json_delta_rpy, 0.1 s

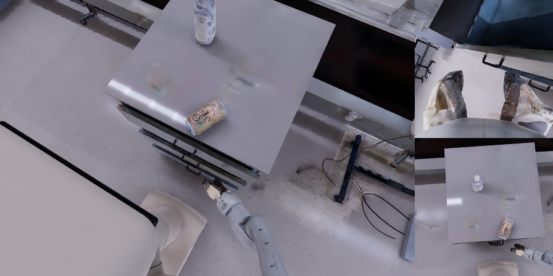R 283 -106 -325, 35 86 -36, 42 -49 -76, 52. Camera 192 -141 657, 25 14 -96, 50 -87 0

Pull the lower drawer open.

{"arm": {"position": {"x": 1.5, "y": 3.7, "z": -12.7}, "rotation": {"roll": 2.4, "pitch": 3.0, "yaw": -0.5}, "grip": 0.38}}
